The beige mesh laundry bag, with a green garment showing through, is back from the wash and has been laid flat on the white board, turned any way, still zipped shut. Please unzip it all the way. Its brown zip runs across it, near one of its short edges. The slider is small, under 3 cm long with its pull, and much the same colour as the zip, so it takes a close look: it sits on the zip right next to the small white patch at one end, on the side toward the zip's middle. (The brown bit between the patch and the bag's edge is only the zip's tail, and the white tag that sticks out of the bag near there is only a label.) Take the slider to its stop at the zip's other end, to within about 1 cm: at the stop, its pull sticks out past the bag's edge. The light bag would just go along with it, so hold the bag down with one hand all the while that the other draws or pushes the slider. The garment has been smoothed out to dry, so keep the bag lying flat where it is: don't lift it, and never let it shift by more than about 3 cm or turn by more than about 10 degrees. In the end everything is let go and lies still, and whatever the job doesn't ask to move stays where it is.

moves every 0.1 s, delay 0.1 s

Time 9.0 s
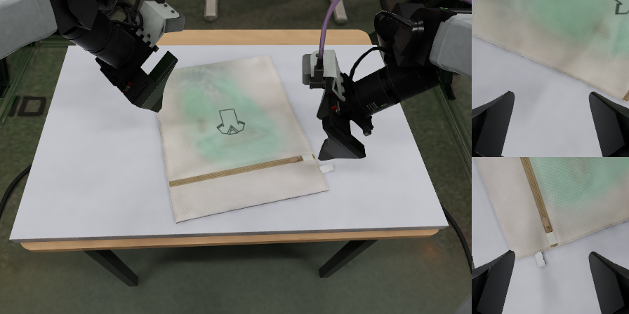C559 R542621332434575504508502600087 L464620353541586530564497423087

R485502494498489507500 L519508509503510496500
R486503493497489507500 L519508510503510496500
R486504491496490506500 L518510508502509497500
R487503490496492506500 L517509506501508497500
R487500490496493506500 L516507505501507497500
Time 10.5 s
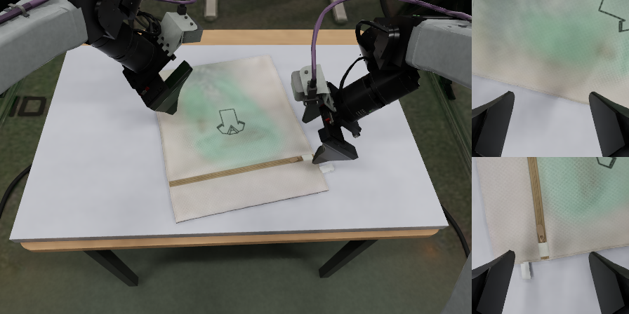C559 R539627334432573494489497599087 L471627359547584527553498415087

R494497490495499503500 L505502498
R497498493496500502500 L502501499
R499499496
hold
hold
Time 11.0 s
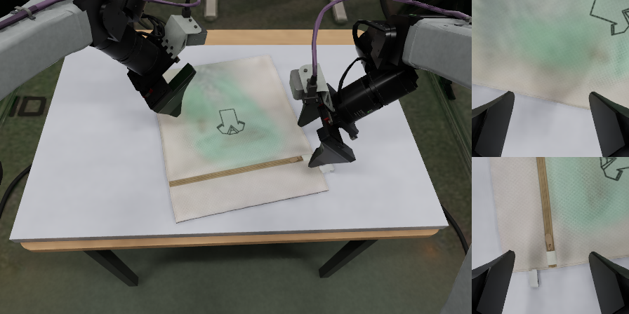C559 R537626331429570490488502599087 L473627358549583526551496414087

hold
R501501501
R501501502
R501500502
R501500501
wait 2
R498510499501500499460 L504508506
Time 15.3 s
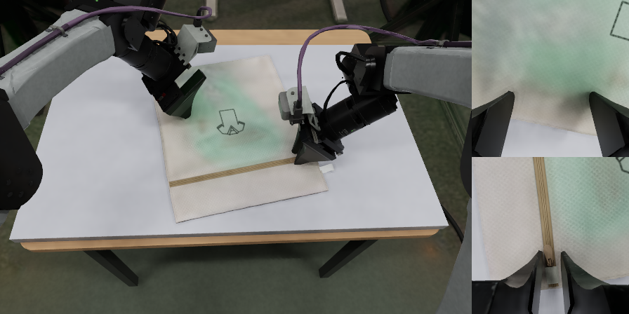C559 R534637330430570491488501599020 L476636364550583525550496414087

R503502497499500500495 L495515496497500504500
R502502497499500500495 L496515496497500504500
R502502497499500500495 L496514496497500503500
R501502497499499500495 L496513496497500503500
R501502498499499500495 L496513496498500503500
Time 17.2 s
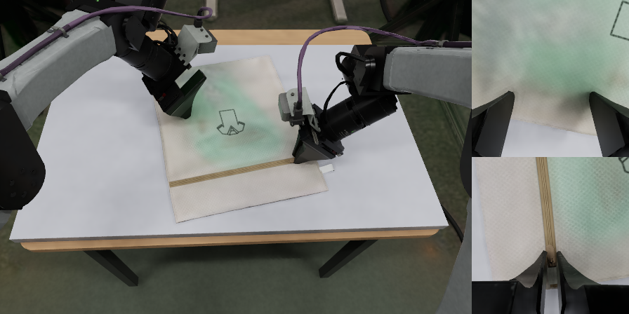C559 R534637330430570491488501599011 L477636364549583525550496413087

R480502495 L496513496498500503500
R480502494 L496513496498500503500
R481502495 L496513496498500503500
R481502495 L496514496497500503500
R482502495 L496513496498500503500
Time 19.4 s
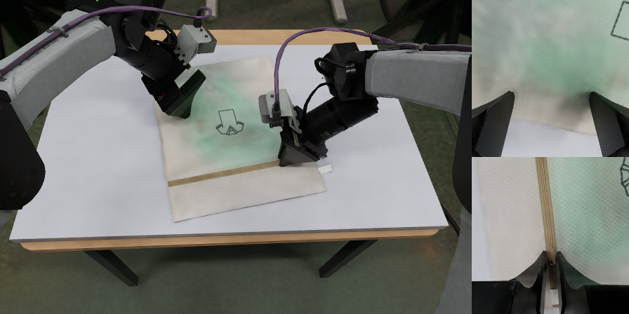C559 R524637327431572490488503599011 L476636364549583525550497413087

R453496491 L498513495497500502500
R500500500500500500500 L498513495497500502500
R500500500500500500500 L498513495497500502500
R506500501 L498514495497500502500
R504500500 L498513495497500502500
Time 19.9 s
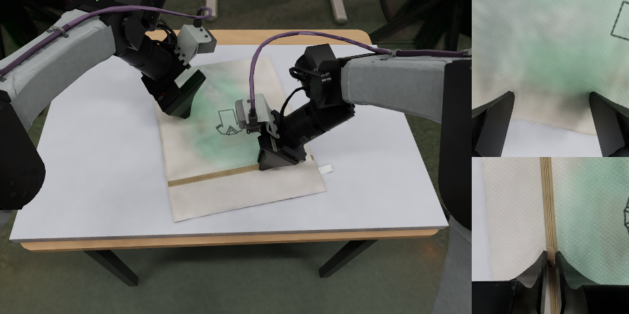C559 R517637326429570488484502599010 L476636364549583525550497413087

R504500500 L498513495497500502500
R504500500 L498513495497499502500
R501499500 L498513495497500502500
R497499499 L498513495497500502500
R490498497 L498513495497499502500
R484497496 L498514495497499502500
R476497495 L498514495497500502500
R467497493 L497513495497500502500
R457497490 L498513495497499502500
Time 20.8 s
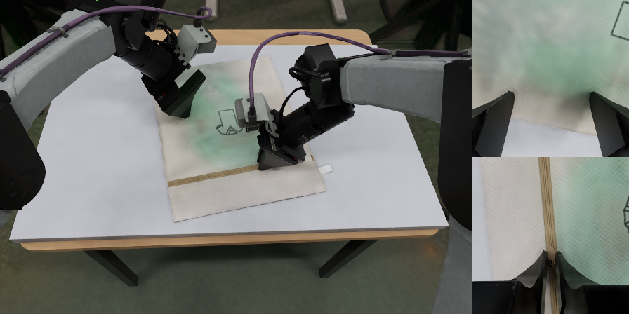C559 R516637326430570488487504599010 L476636364549583525550497413087

R447498488 L498513495497499502500
R440498486501497503500 L499513495497500502500
R443498487501499503500 L499513495497500502500
R452499490500502503500 L499513495497500502500
R456499491499503502500 L499514495497500502500
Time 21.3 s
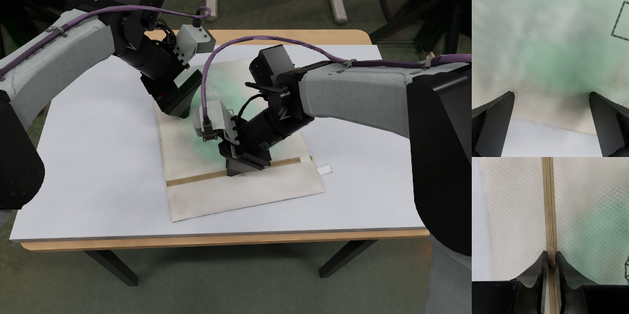C559 R500637322432572487483502599010 L476636364549584525550497413087

R456499490499502502500 L499513495497500502500
R453500490 L499513495497500502500
R452499490 L499513495497500502500
R454500490 L499513495497500502500
R464500492 L499514495497500502500
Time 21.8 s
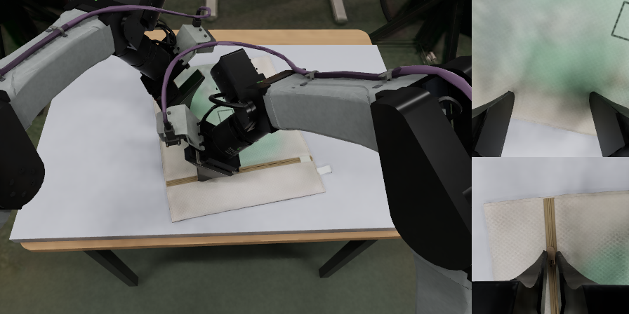C559 R486637319431572488484502599010 L476636364549584525550497413087

R468500493 L499513495497500502500
R471500493 L499513495497500502500
R471500493 L499513495497500502500
R473500492 L499513495497500502500
R475501493 L499513495497499502500
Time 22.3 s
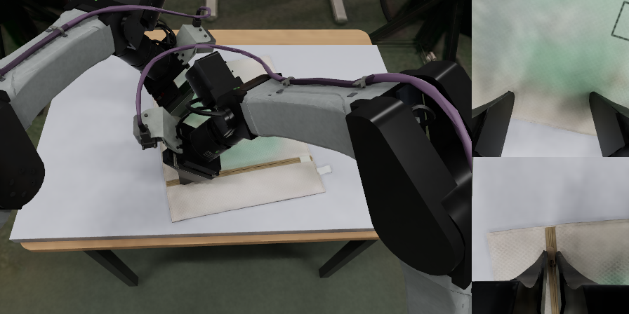C559 R479637317432572488486503599010 L476636364549584525550497413087

R477501494 L499513495497499502500
R477501494 L499513495497500502500
R477501493 L499514495497500502500
R476501493 L499513495497499502500
R479501494 L499513495497499502500
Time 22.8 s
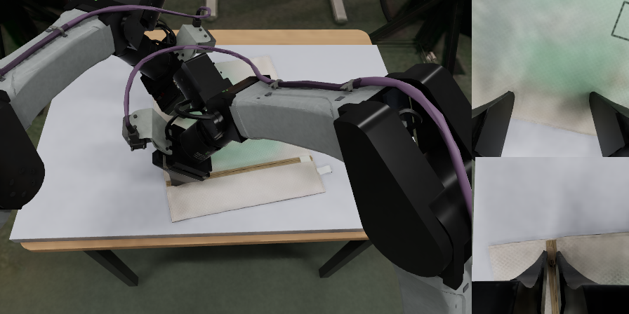C559 R475637316432572488486504599010 L476636364549584525550497413087

R481501494 L499514495497500502500
R484501495 L499513495497499502500
R485501495 L499513495497499502500
R486501495 L499514495497500502500
R486501495 L499514495497500502500
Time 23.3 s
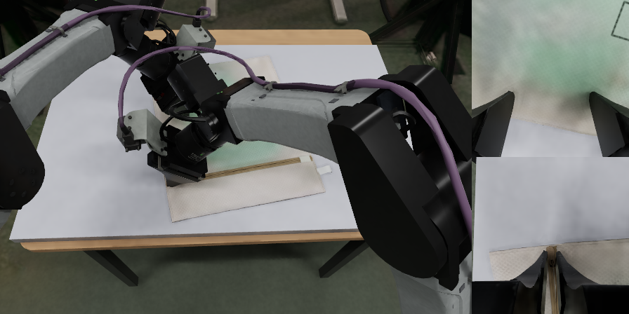C559 R474637316432572488486504599010 L476636364549584525550497413087

R486500495 L499513495497499502500
R486500495 L499513495497500502500
R486501495 L499514495497500502500
R486501495 L499513495497500502500
R486500495 L499513495497500502500
R486500495 L499513495497499502500
R486500495 L499513495497499502500
R486501495 L499513495497500502500
R483500494 L499513495497500502500
R480500494 L499513495497499502500
R477500493 L499513495497499502500
R475500493 L499513495497500502500
R473500492501498503500 L499513495497500502500
R472500492502498503500 L499513495497500502500
R474500492502497504500 L500513495497499502500
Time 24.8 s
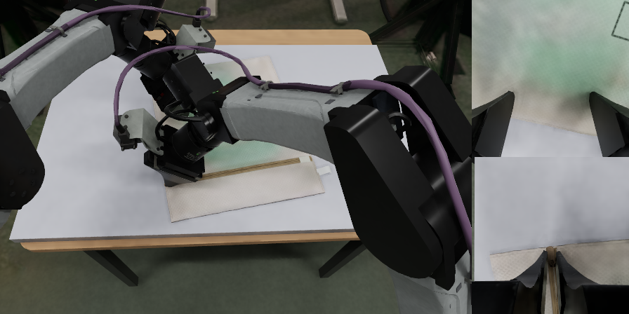C559 R473637316433573489489505599010 L476636364549584525550497413087

R475500492502497504500 L500513495497499502500
R476500492502497504500 L500513495498499502500
R477500492502497504500 L500513495498499502500
R477500493502497504500 L500513495497499502500
R477499493502497505500 L500513495497499502500
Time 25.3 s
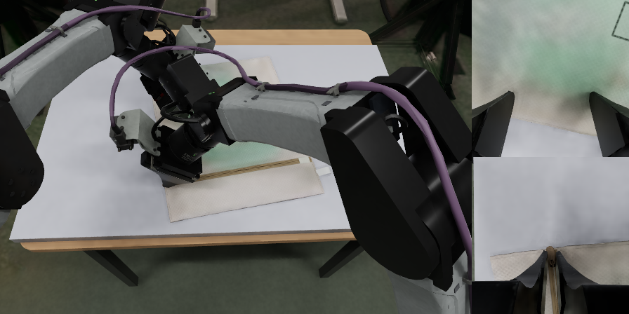C559 R472637316433574489489504599010 L475637364549584525550497413087

R477499493501497505500 L500513495497499502500
R478499493501496505500 L500513495497499502500
R478500492501496505500 L500513495497499502500
R478500492502496505500 L500513495497499502500
R479499493502496505500 L500513495497499502500
R479500493501497505500 L500513495497499502500
R479499493501497505500 L500513495497499502500
R479499493502497505500 L500513495497499502500
R479500493502496505500 L500513495497499502500
R479500493501497505500 L500513495497499502500
R479499493501497505500 L500513495497499502500
R479500493501497505500 L500513495497499502500
R480500493501497505500 L500513495497499502500
R480499493501497505500 L500513495497499502500
R480499493501497504500 L500513495497499502500
R500500500500500500500 L500513495497499502500
L500513495497499502500
L500513495497499502500
R498500499 L500513495497499502500
R492495498499498504500 L500513495497499502500
R486491496499496507500 L500513495497499502500
R484490495498495509500 L500513495497499502500
R482489494497495510500 L500513495497499502500
R480489493497494511500 L500513495497499502500
R480489493497494510500 L500513495497499502500
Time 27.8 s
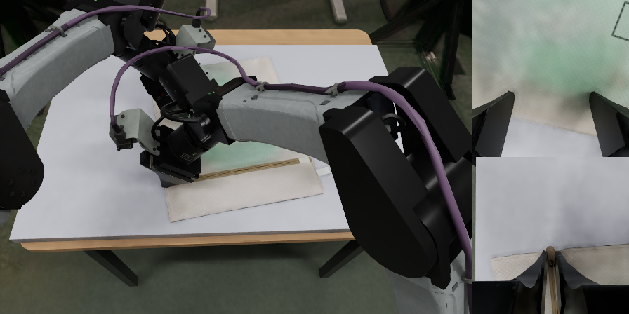C559 R471637316432572488488506599010 L475637364549584525550497413087

R481489492498494509500 L500513495497499502500
R481490492499495508500 L500513495497499502500
R483490493499495508500 L500513495497499502500
R483490493499495508500 L500513495497499502500
R484490493499495507500 L500513495497499502500
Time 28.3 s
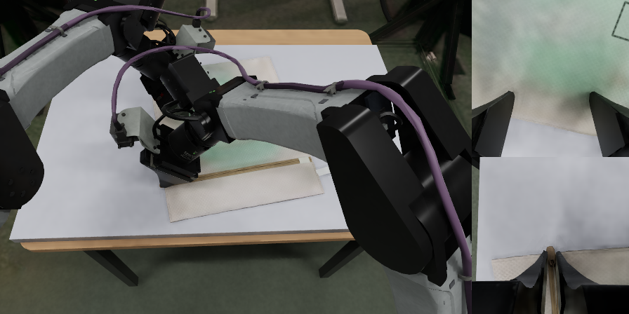C559 R471637315430570486487507599010 L475637364549584525550497413087

R485490493500496506500 L500513495497499502500
R487491494500497505500 L500513495497499502500
R490491495500497504500 L500513495497499502500
R491492495500498504500 L500513495497499502500
R492492496500498504500 L500513495497499502500
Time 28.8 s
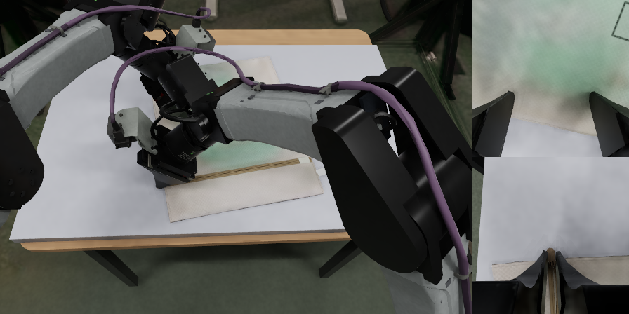C559 R469637315429569484485507599010 L475636364549584525550497413087

R493492496500498503500 L500513495497499502500
R494492496500498503500 L500513495497499502500
R495492497500499503500 L500513495498499502500
R496493497 L500513496498499502500
R502496505 L500513496498499502500
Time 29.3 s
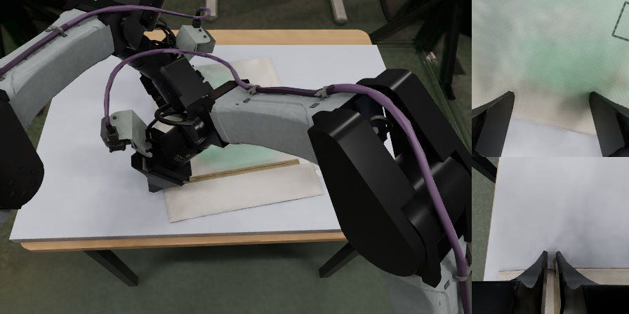C559 R465636311427565479480509598010 L475637364549584525550497413087

R511499519504506498500 L500513496498499502500
R514500522504507497500 L500513496498499502500
R512500520504506497500 L500513496498499502500
R508500514504504497500 L500513496498499502500
R504500508504502497500 L500513496498499502500
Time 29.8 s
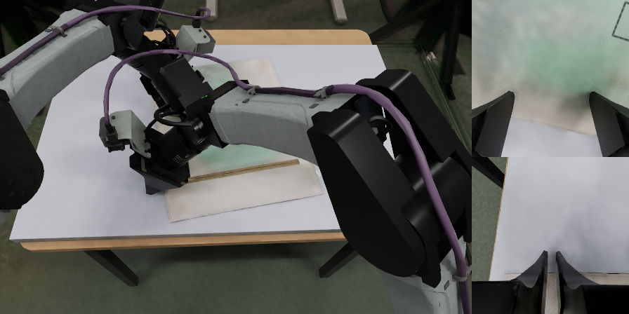C559 R466635311426564479481510598009 L475637364549584525550497413087

R501499504503501498500 L500513496498499502500
R500498502 L500513496498499502500
R499497501 L500513496498499502500
R499497500 L500513496498499502500
R499496500 L500513496498499502500
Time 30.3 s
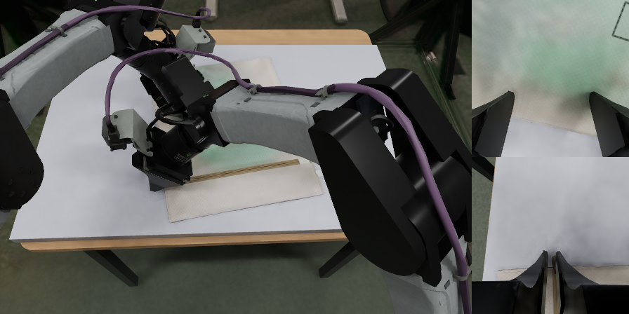C559 R467636313428566482483508598009 L475637364549584525550497413087

R499496500 L500513496498499502500
R499496500 L500513496498499502500
R499496500 L500513496498499502500
R499496500 L500513496498499502500
R499497500 L500513496498499502500
R499497500 L500513495498499502500
R500498499 L500513496498499502500
R500498499 L500513496498499502500
L500513496498499502500
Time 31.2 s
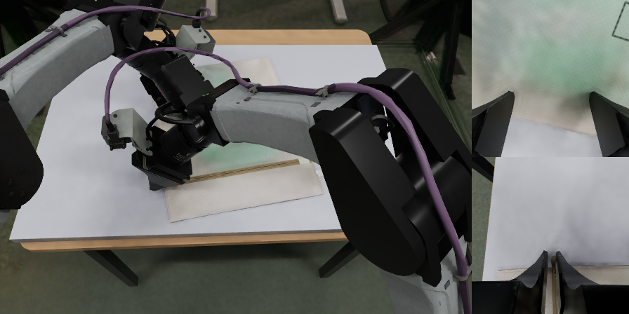C559 R467636313428566482483508598009 L475637364549584525550497413087

R501493500501500500540 L500498497499499500500
R503487500501500500540 L500483499501499497500
R503486501500500500540 L500476499501499496500
R513473503500500500538 L497460496502499496500
R523463504500500500531 L494444493503499495500
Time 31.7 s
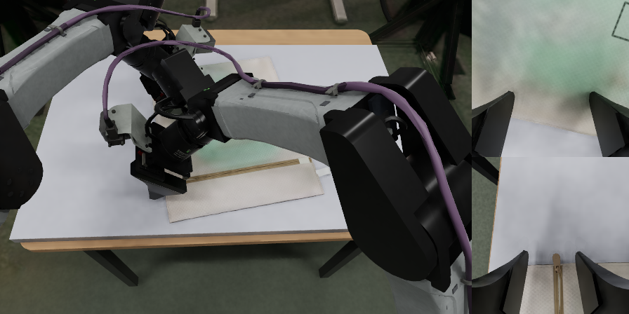C559 R467632313427566482483507598064 L475636364549584525550497413087

R536456505499500500513 L489429488503499494500
R529467504 L491431490504499494500
R531470500 L489419490506500492500
R519488493496497500500 L492428497508499491500
R528486492495497499500 L486424491507499490500
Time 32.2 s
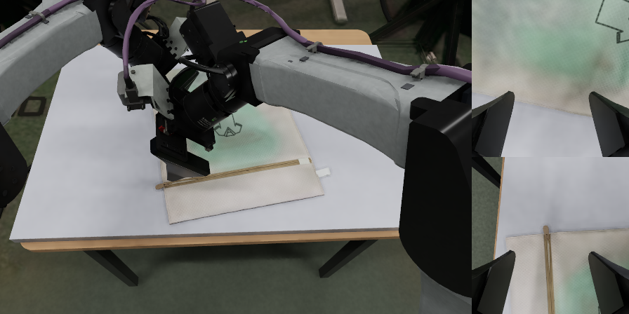C559 R477616317427567486485503599086 L473628359548585522550495413087

R537478495496498500500 L482420486508500490500
R530479497496499501500 L487427489508500490500
R518485496497498502500 L494434496509500490500
R504495493497497502500 L502446500508501491500
R498504490495497501500 L504457499506501492500
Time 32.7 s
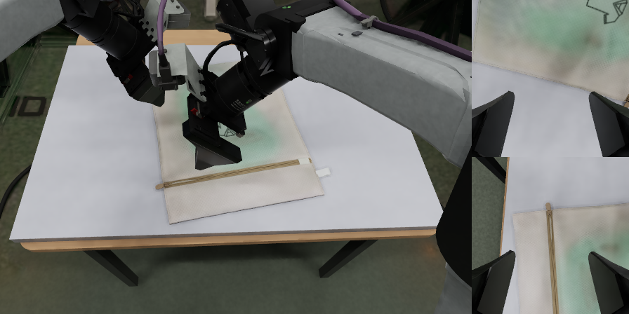C559 R488609319427567487485503599086 L466617356549584524551495414087

R498505491495498501500 L504459499506501492500
R497505492496498501500 L505458501507501492500
R497505494496498501500 L504459502507500492500
R498505495497499501500 L502462502507500494500
R498506497 L500471503506499496500
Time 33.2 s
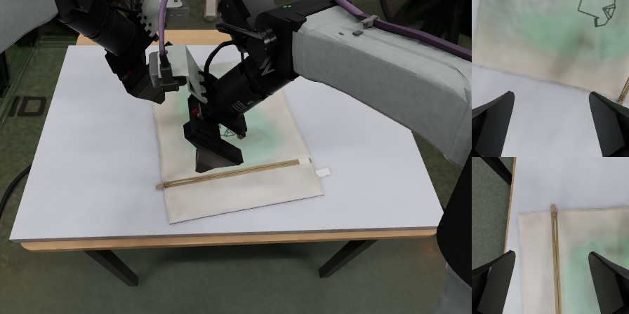C559 R488608317427566484483505598086 L468611355554580525549495413087

R499506498 L500484503503499498500
R500506499 L501497503
R500506499 L501504502
R501507500 L500509500
R501507500 L500510500
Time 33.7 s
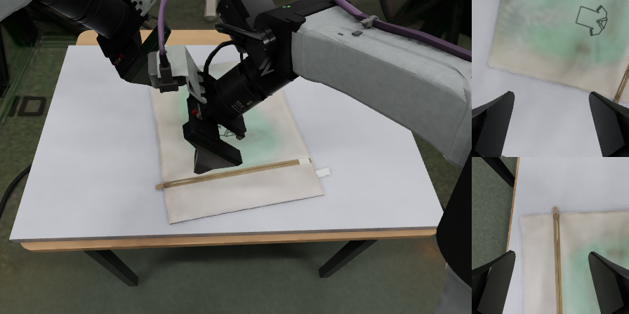C559 R487608317426565483483506598086 L468604356556578529549498413087

R501506499 L500510500
R501505500 L500509500
R500504501 L500509500
R500503501 L500509500
R500502501 L499508500
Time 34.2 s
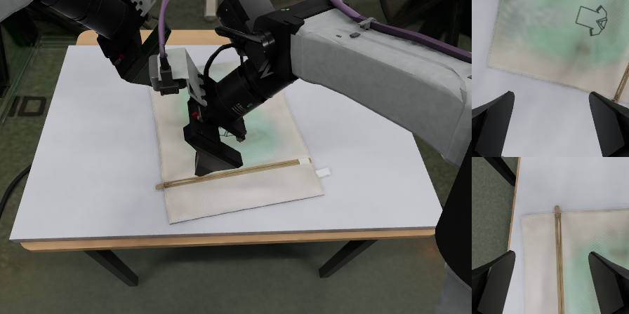C559 R488609316427566482483507598086 L468605356556578529549497413087

L499505500
L499502500
hold
hold
hold
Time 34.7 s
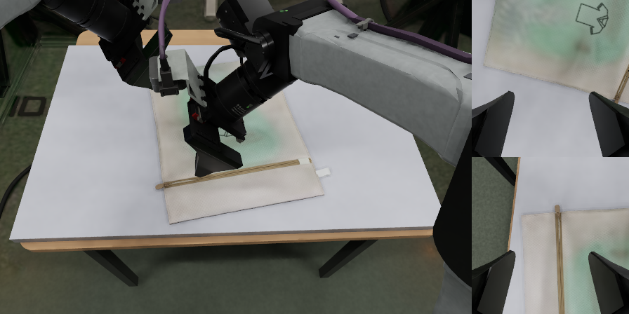C559 R488610316427566482483507598086 L468607356555578528550496413087

hold
hold
hold
hold
hold
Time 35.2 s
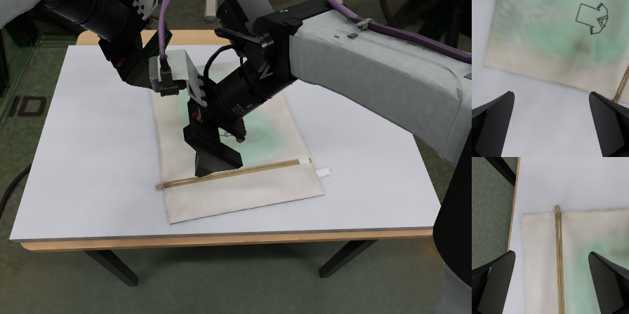C559 R488610316427566482483508598086 L468606356555578528550496413087

hold
hold
hold
hold
hold
